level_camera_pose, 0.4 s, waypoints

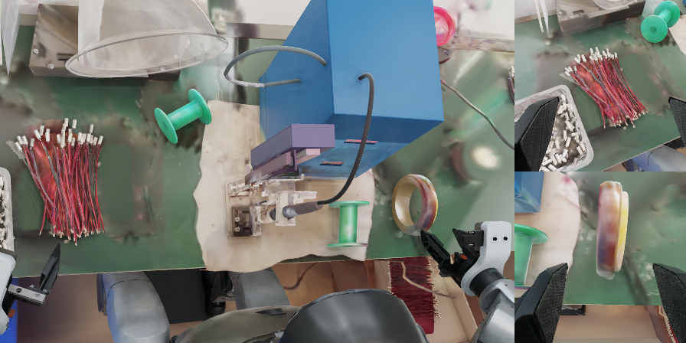R 545 732 25, -8 76 65, 100 7 4, 62. L -82 670 13, 28 58 76, 95 -4 -32, 82. Camera 852, 29 94 15, 95 -30 0
R636683256492576565600507504062 L480668253528558576595496468082

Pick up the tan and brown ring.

R637684256492576564600507504060
